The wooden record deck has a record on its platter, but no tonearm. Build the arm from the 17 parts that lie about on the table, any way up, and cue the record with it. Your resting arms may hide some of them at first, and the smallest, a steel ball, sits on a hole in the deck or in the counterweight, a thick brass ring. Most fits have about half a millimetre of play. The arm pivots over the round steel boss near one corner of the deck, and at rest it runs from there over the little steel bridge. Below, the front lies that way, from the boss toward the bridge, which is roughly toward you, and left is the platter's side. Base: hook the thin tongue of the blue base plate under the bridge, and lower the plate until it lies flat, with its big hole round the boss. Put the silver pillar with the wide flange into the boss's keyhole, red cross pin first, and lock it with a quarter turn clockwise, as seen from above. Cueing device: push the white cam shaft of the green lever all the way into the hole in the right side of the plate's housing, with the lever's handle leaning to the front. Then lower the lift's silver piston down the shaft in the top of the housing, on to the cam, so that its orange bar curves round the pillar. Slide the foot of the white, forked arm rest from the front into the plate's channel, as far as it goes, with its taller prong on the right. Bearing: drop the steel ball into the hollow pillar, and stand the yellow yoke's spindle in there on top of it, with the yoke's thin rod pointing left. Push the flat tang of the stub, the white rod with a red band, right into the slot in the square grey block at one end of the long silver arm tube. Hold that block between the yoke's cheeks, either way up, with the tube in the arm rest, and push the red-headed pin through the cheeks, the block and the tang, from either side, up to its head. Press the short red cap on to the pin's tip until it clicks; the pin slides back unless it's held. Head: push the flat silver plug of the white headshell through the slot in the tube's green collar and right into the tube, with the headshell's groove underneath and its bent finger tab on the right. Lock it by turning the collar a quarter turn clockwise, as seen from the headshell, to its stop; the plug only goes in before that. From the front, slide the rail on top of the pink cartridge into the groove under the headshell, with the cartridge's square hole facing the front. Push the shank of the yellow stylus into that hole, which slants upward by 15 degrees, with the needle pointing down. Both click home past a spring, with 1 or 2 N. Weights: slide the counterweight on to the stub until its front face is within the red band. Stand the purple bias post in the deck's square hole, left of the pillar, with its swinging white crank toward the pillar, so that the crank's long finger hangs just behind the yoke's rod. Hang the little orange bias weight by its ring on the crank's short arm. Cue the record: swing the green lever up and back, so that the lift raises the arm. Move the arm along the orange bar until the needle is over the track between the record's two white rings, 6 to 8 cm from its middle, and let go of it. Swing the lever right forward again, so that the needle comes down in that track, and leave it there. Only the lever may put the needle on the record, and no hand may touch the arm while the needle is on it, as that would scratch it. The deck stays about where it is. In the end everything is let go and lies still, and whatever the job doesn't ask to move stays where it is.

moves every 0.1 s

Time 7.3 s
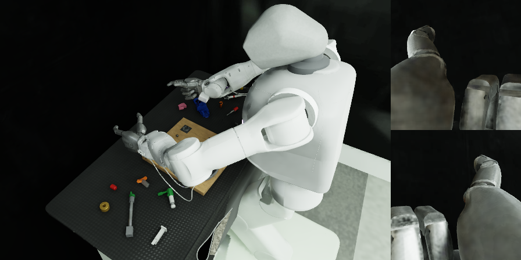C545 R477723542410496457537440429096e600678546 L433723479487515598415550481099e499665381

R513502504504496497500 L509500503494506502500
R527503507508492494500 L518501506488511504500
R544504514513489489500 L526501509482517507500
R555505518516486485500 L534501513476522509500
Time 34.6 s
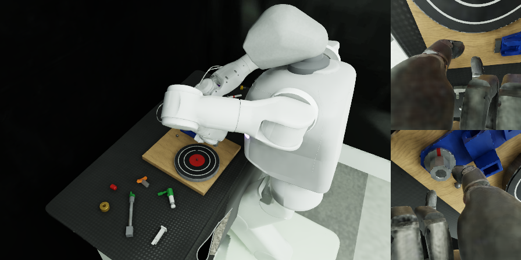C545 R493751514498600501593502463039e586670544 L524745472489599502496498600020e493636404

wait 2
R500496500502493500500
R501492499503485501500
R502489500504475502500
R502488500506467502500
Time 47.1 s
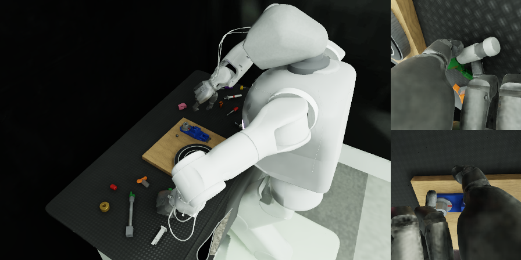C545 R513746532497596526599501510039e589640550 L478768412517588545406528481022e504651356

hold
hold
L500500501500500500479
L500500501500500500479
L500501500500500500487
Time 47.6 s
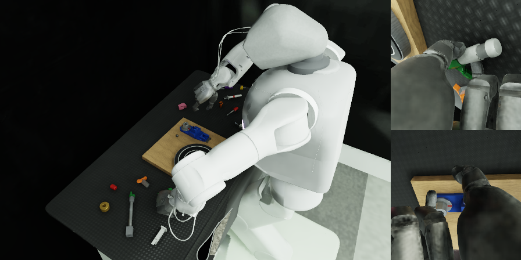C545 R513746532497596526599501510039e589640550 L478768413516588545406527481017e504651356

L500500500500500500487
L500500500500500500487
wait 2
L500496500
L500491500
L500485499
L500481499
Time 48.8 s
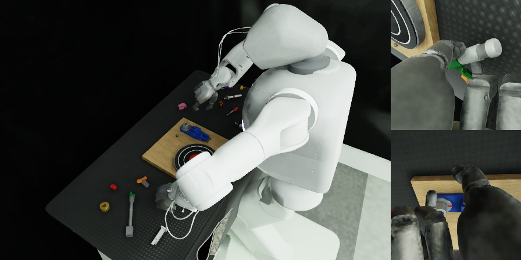C545 R513746532497596526599501510039e589640550 L478758413516588545406527481017e507645350

hold
hold
R498494496495504495486 L504494510499497492490
R496488492489508491486 L508488520499494484490
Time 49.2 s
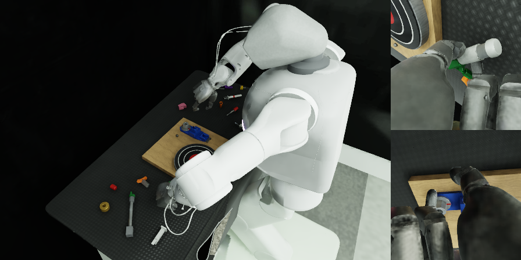C545 R513744530503598520600496506030e588639550 L480757415523586545409536478017e507644351

R493481487482512487500 L511480532501492475490
R493476482476516483500 L516476539503490468490
R491472480474518481500 L517474544506490465490
R490472480473519480500 L517475544508490463490
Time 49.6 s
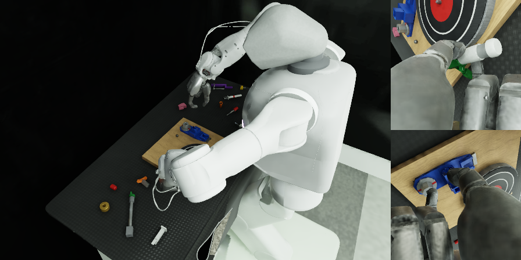C545 R510734523529594480594468487026e586639548 L487747432554563556442576469017e504642355

R490472478472520480500 L516475543511490463490
R491472478472520480500 L516476541513490464490
R491473479473519480500 L516477539516490465490e488509525
R492474479473518480500 L517478538518491465490e489513526
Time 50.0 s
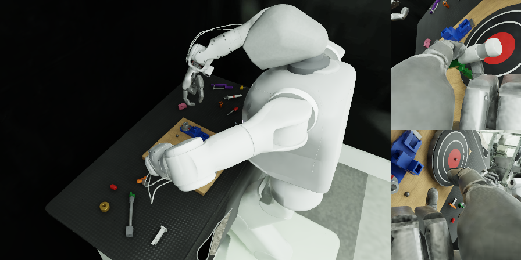C545 R506721513541564434574435482026e581643546 L494736450566513574497599485017e499646364

R494479482478515484500 L515478538519490467490
R494483486483512487500 L516480537521489468490
R501495485491506493500 L516481535522487469490
R507507483 L516481534523486469490
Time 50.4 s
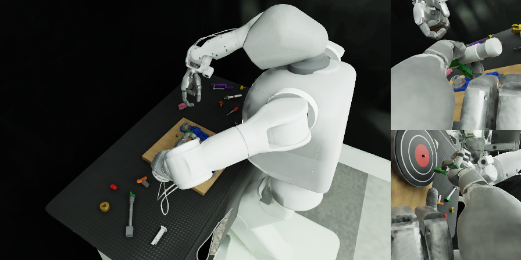C545 R505717506538543418561421488026e579646544 L501726466544459580544587521017e498658373

R504505491 L515481533524485471490e505534522
L516482534524484473490e509537522
L515483531523483476490
Re497494498 L514485528521483479490
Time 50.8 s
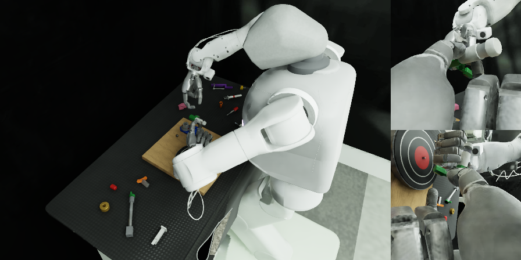C545 R506718504538542418560421488026e579646545 L507718480501423563561551561017e503673381

Re497493498 L510490520515487485490
L507493514510491490490e518527503
L503497507505495495490e513517497
L502502501
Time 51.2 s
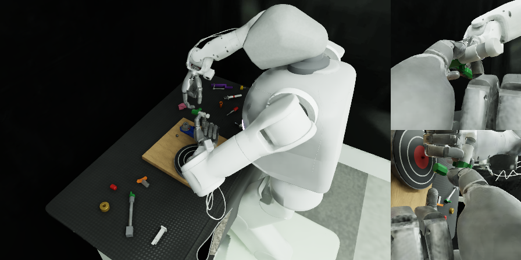C545 R506717504538542418560421488026e579645544 L509715485485416552559535573017e508683383

hold
hold
hold
hold
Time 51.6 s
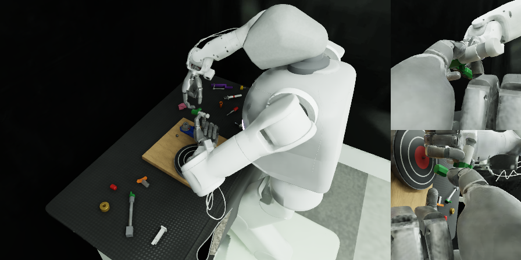C545 R506717504538542418560421488026e578644544 L509715485484416552559535573017e508683383

R503503494
R506505489
R506505491
R504504493
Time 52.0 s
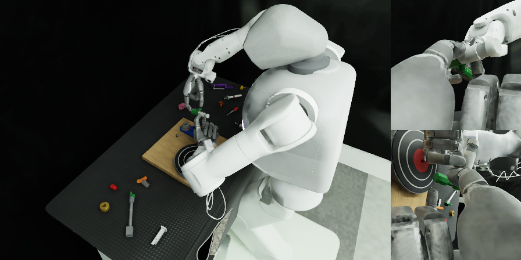C545 R508719501538542418561421488026e579644545 L509715485484416552559535573017e508683383

R504504493
R504504493
R502502497
hold
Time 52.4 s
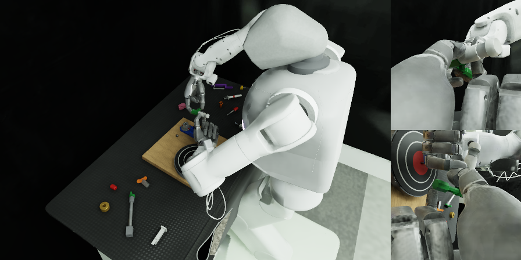C545 R509720498538542418561421488026e580644545 L509715485484416552559535573017e508683383

hold
hold
R500501500501501500474
R500501500501501500474
R500500500500500500493
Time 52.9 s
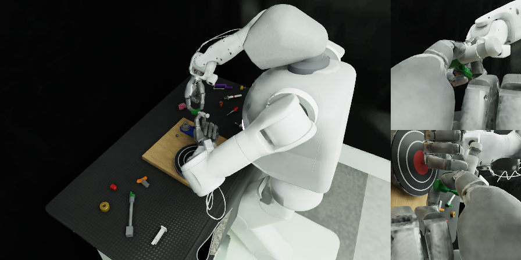C545 R509720498538543418560421487011e580644545 L509715485484416552559535573017e508683384

R500500500500500500493
R500500500500500500493
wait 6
L500500500500500500519
L500500500500500500519
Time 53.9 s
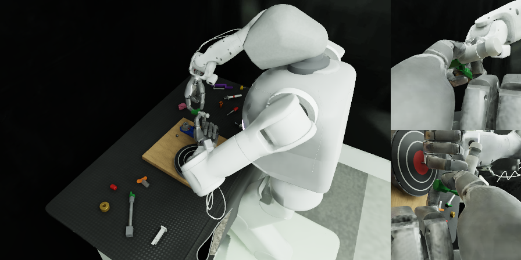C545 R509720498538543418560421487010e580644545 L509715485484416552559534573022e508683384

L500500500500500500513
hold
hold
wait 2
L501506496
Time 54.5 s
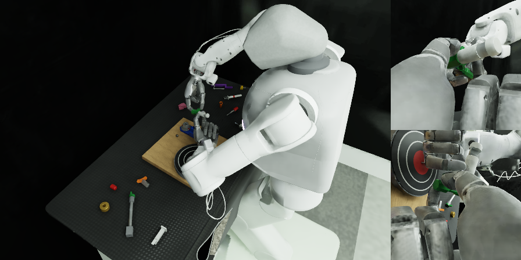C545 R509720498538543418560421487010e580644545 L509716485484416552559535573029e508683383

L503513491
L504517490
L504518489e516516491
L500500500
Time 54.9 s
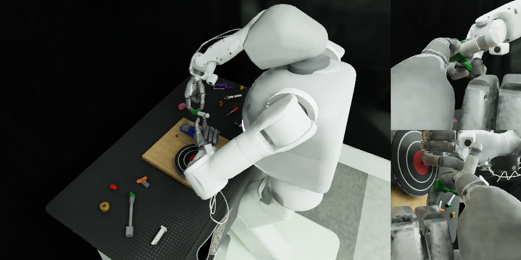C545 R509720498538543418560421487010e580644545 L509719482484416551559534573029e510685382

L500500500500500500500
hold
hold
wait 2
R499492503 L500494500
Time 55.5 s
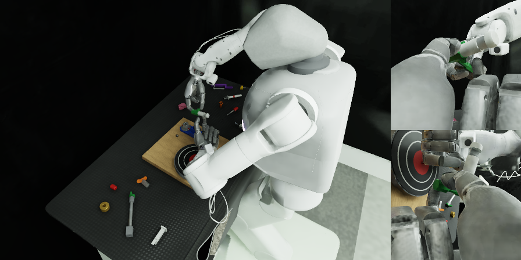C545 R509720499538543418560421487010e580644545 L510718482484416551559533573029e510685382

R499484505 L500489500
R498481506 L499489500
R498481507 L499490500e506503486
R498482506 L499494500e510507486
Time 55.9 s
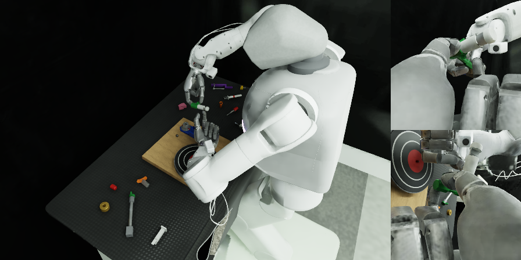C545 R508712501538543418560421487010e581640546 L509713482484415551559533574029e510684379

R498484505 L501501498
R499492503
R500498501
hold
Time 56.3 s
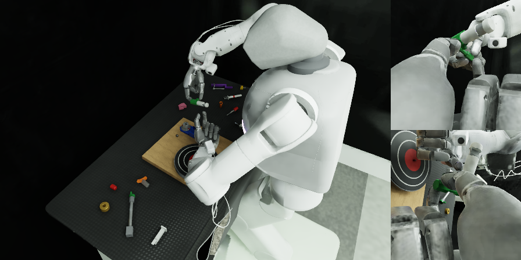C545 R508709502538543418561421487010e583639546 L510713482484415551559533574029e511685377

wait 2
R500500504499507497493
R500500508498515495493
R500509512499523491493
R500518514500529487493
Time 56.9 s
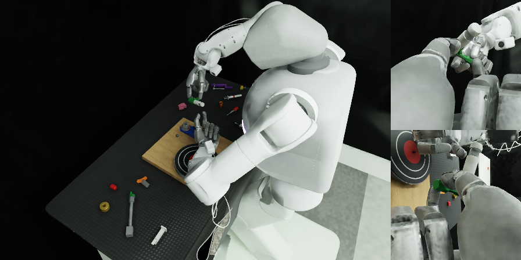C545 R507712506518538409546415474010e587638549 L510713482484415551559533574029e511685377

R504529517503531483493
R506537520505532481493
R512542520506531479493
R518545521507530478493e495494497
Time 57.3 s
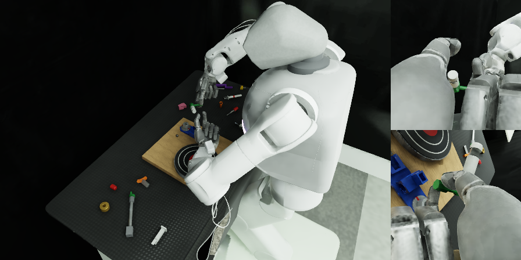C545 R510726513490543410507410456010e591639551 L510713482484415551559533574030e511685377

R523546520509530478493e489492494
R525545519510529477493
R530543515509527477493
R532541512509525478493
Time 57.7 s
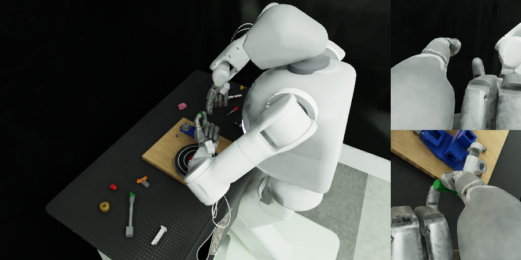C545 R521746521470562427456423453010e587639549 L510713482484415551559533574030e511685377

R525533506508519483493e477500487
R518524500506514487493
R504512492503507493493
R493503486
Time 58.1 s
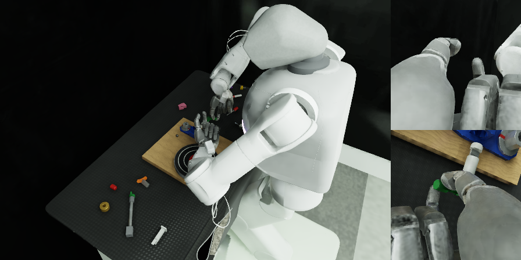C545 R528756521469574440432439460010e579640544 L510713482484415551559533574030e511685377

R493500491e487495490
R499500498e492495494
hold
hold
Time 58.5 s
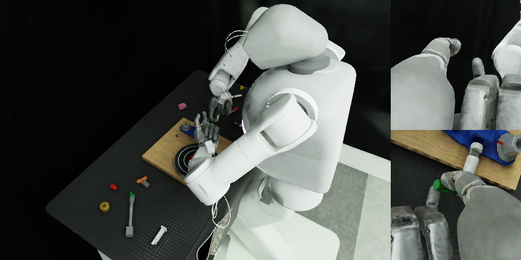C545 R527756519470574440432439460010e576639542 L510713482484415551559533574030e511684377

hold
L496491493
L492482486
L492494494495504509500
L495508505490508518500e495492498
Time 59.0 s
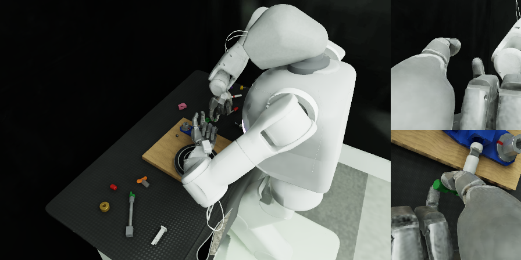C545 R527756519470574440432439459010e576639542 L508710479490416554559539571030e509680373

L496516512489511526500e493494507
L497522515488512531500
L497521518489512534500
L497520517491511536500
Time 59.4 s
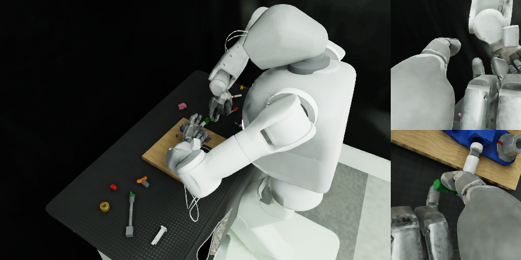C545 R527756519470574440432439459010e576639542 L506720486542438566539578549030e505676380

L497519516495511536500
L497519516497511536500
L497519516498511537500
L497517515500512537500
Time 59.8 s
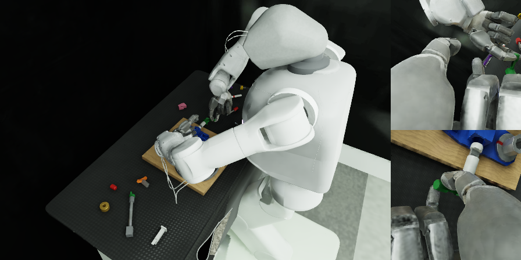C545 R527756519470574440432439459010e576639542 L505729492579476557497591542030e501673390

L498517515502513536500
L498517515503514535500
L498515514503514531500
L498512512503513528500
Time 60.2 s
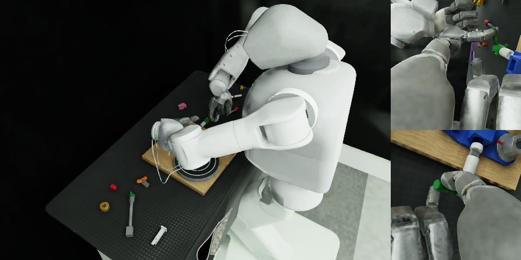C545 R527756519470574440432439459010e576639542 L503736498590519539462578550030e499669399

L500509509502510521500
L500506507502507514500
L500503503501503506500
hold
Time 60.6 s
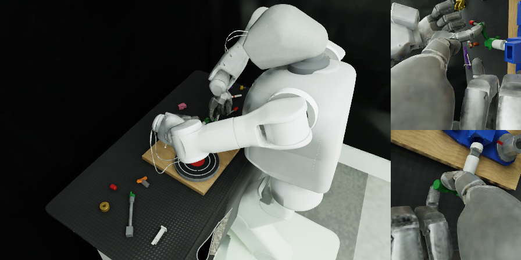C545 R527756519470574440432439459010e576639542 L503738500589533532454569556030e499667402

hold
hold
R498500498
R497500496501500500493
R498500496
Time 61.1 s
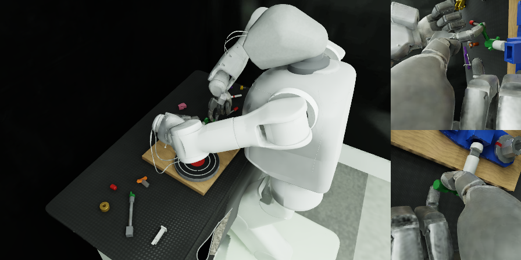C545 R526756519469574440432439459010e575638542 L503738500589533532454569555030e499667402

R499500497e486490487
R499500498e483488484
R497499497
R498500497
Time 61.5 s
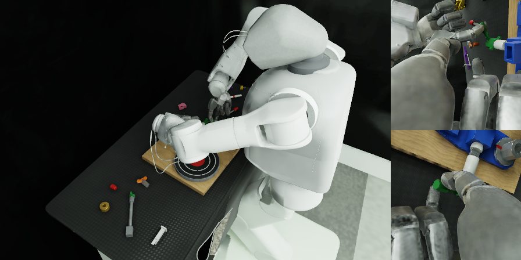C545 R526756518470574440432439459010e571636538 L503738500589533532454569555030e499667402

R498500497
R499500498e492495491
Re492495491
hold
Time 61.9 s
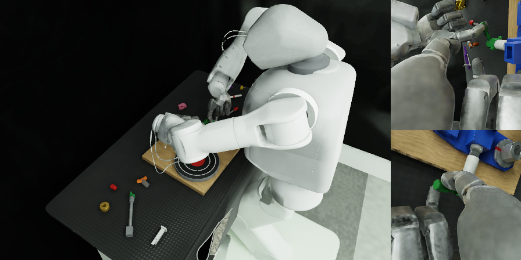C545 R526756517470574440432439459010e569635536 L503738500589533532454569555030e499667402

hold
hold
hold
hold
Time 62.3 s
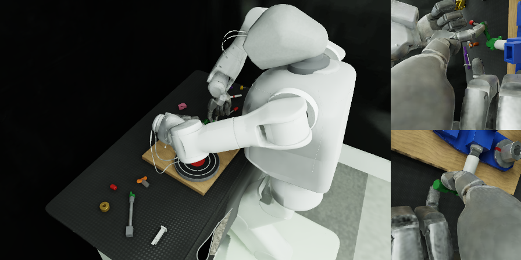C545 R526756517470574440432439459010e569635535 L503738500589533532454569555030e499667402

hold
hold
R497500496
R494500493501499500493
R494500492
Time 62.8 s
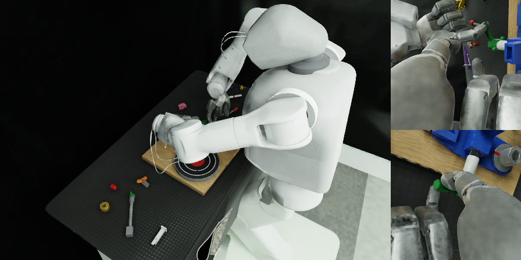C545 R524756515470575441432439458010e568635534 L503738500589533532454569555030e499667402

R494500491e488496486
R494500491e487496485
R493500492
R494500492
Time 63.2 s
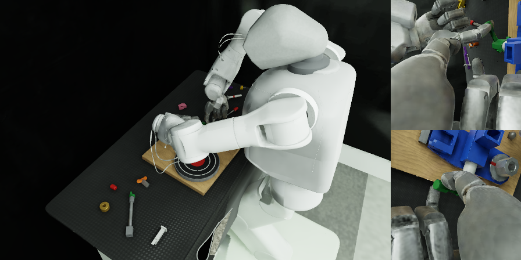C545 R521756511470575441432440458010e564634530 L503738500589533532454569555030e499667402

R494500491
R495500493
R496500494
R497500495
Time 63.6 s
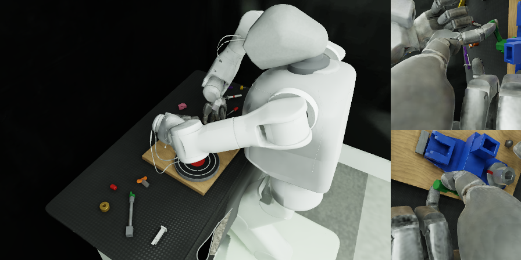C545 R520756509470575441432440458010e563635528 L503738500589533532454569555030e499667402

R498500497
R499500499
Re497499496
Re497499496
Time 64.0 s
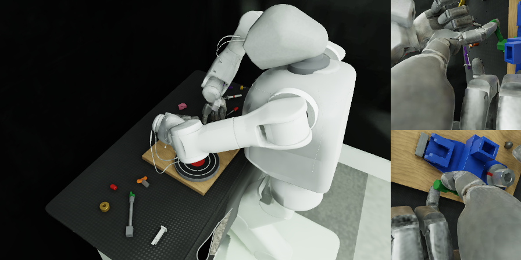C545 R519756508470575441432440458010e562634527 L503738500589533532454569555030e499667402

hold
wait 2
R499500500500500500519
R499500499500500500519
R500500499500500500512
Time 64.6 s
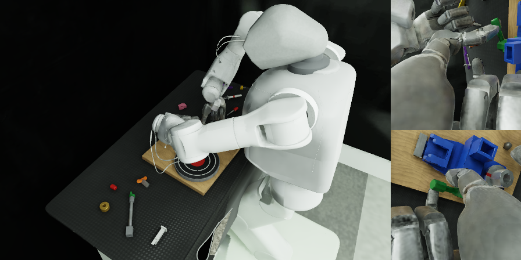C545 R519756508470575441433439458023e562634527 L503738500589533532454569555030e499667402

hold
hold
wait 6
R502495505 L491502490497501507491
R504489509 L482505481494502514491
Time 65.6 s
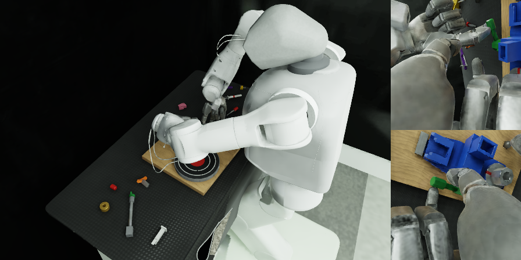C545 R519755508470575441432440458024e562633527 L502739498588538530452569555028e498666401

R512486514 L469507469492503521500
R520486518 L463509460490504527500
R520491516 L457510455489505529500
R519496511 L455510454489506530500
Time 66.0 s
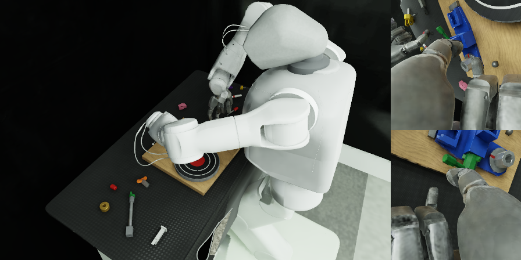C545 R528750515470575441432440458024e567627531 L485744480564576515429550549023e494655391

R510498506 L454510453490506530500
R501499502e496496494 L455510453492507528500
Re494496491 L456511453493509526500
L456511452493509525500
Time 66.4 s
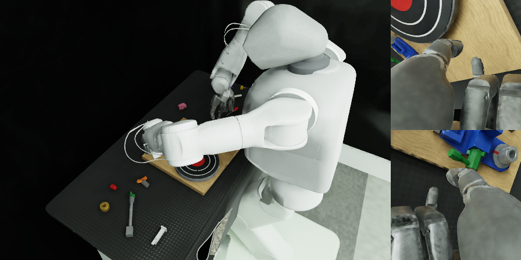C545 R529750516470575441432440458024e567625530 L465749459527596498419524554023e494648383

L456511452494509524500
L456511453494511522500
L460510457495510518500
L464509462496509515500
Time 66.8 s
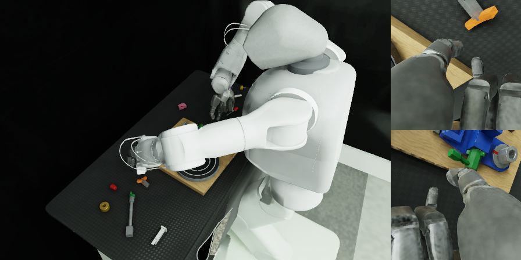C545 R529750516470575441432440458024e567625530 L447753440495599489424504565023e494647378

L478514476498506508500
L492518490499502503500
Re497498495 L499511498
Re497498496 L500502500
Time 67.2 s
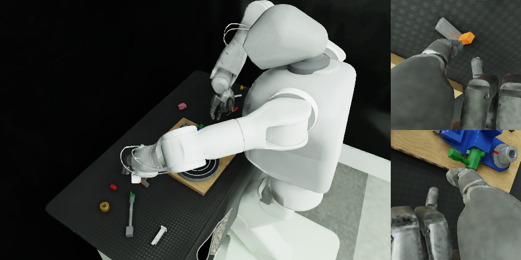C545 R529750516470575441432440458024e566625529 L443758435489599487426501568023e495650378

hold
hold
hold
hold
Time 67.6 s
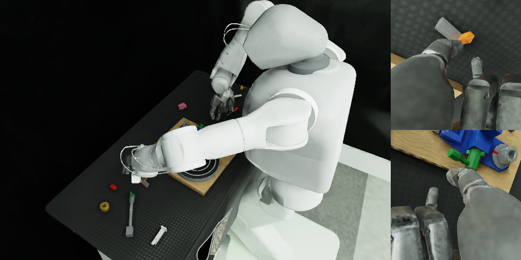C545 R529750516470575441432440458024e566625529 L443758435489599487426501568023e495650379

hold
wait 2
L500509498501499500500
L500519496501498501500
L501518497
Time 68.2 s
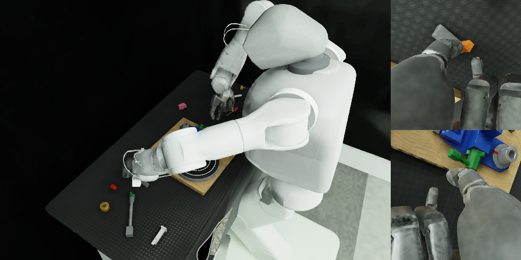C545 R529750516470575441432440458024e566625529 L442763434488599488425500566023e495653380

L500512499
L500509500
L501507500
L501503500
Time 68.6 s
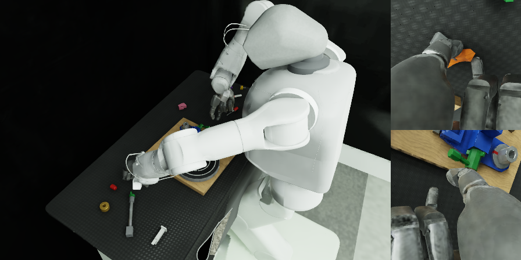C545 R529750516470575441432440458024e566625529 L442766433488599488425500566023e495656381

hold
hold
hold
L500500501500500500478
L500500501500500500478
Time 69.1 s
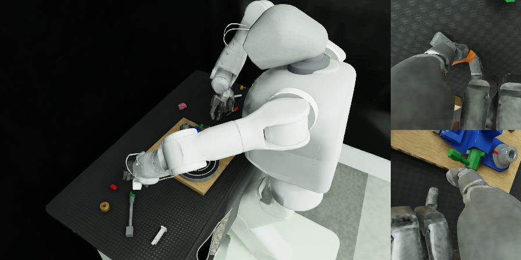C545 R529750516470575441432440458024e566625529 L442766433488599488425500566008e495655381

hold
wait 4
L500496499
L500491499
L499485499
